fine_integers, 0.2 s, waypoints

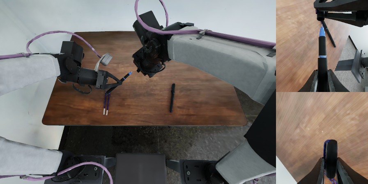R 376 10 129, 33 29 -90, -61 -66 -44, 15. L 304 101 128, 10 -87 -49, -53 -46 71, 12. Camera 53 1 555, 44 4 -90, 4 -100 -3
37627,1040,12891,-25269,9995,-2915,1518,30396,10051,12829,20450,-5299,4469,1180

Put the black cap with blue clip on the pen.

37922,1296,14036,-25013,9841,-3359,0,30395,10051,12829,20439,-5338,4503,0
